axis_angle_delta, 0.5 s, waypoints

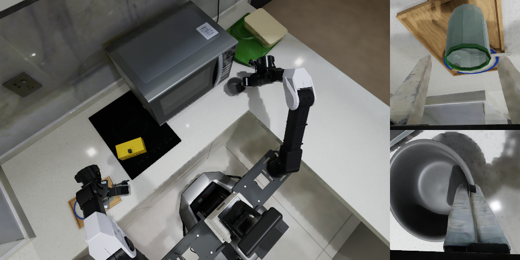R 430 -524 47, 56 7 -83, -42 -84 -35, 6. L 425 355 86, 17 29 -94, -87 49 -1, 68. Camera 164 69 926, 26 -23 -94, -66 -75 0

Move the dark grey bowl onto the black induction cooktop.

right position: -1.1 7.1 1.4; rotation: 0.05 0.26 0.96 8.2; gripper: 0.0
left position: 0.0 0.0 0.0; gripper: 6.8
